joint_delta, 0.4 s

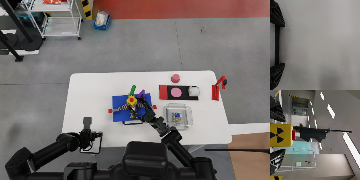R joints -4 -22 36 -95 -18 -28 13, 451 41 242, 63 72 31, 74 -67 5, 63. L joints -21 83 -60 -125 98 21 41, 328 314 -3, 42 -3 -91, -8 -100 0, 81. Camera 1 41 1280, 45 -2 -89, -3 -100 1

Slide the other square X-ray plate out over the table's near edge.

R517484496487494493501501 L496512505487510501504499
